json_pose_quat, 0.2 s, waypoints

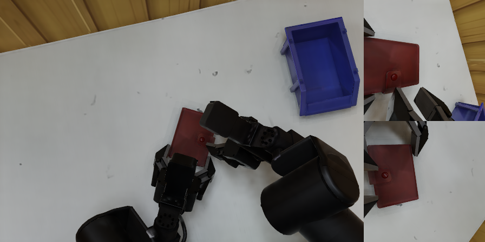R 315 -150 69, 32 38 -86, 78 -63 1, 35. L 299 -84 28, 66 -38 -64, -50 -87 0, 78. Camera 203 -48 954, 18 -4 -98, -23 -97 0
{"right": {"position": [0.315, -0.150, 0.069], "rotation": [0.107, -0.870, -0.419, -0.237], "gripper": 0.035}, "left": {"position": [0.299, -0.084, 0.028], "rotation": [0.109, 0.876, -0.234, 0.408], "gripper": 0.078}}

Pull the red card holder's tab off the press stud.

{"right": {"position": [0.318, -0.142, 0.060], "rotation": [0.109, -0.864, -0.434, -0.229]}, "left": {"position": [0.298, -0.089, 0.021], "rotation": [0.117, 0.871, -0.249, 0.406], "gripper": 0.066}}
